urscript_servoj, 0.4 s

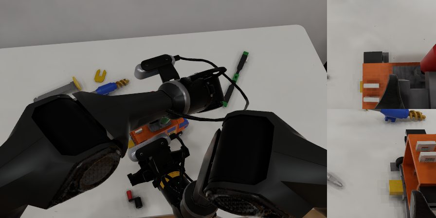R joints 64 148 -56 43 -62 -4, 299 31 72, 80 34 -49, 39 -92 0, 24. L joints -54 145 -109 41 65 -95, 376 -2 129, 41 33 -85, 39 -91 -17, 57. Camera 19 24 718, 51 -6 -86, -11 -99 0
servoj([1.1212, 2.5808, -0.9740, 0.7514, -1.0827, -0.0616]) # right
rq_move(194) # right
servoj([-0.9384, 2.5348, -1.8953, 0.7164, 1.1262, -1.6575]) # left
rq_move(110) # left

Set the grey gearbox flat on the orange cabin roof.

rq_move(217) # right
servoj([-0.9367, 2.5333, -1.8993, 0.7145, 1.1151, -1.6586]) # left
rq_move(138) # left
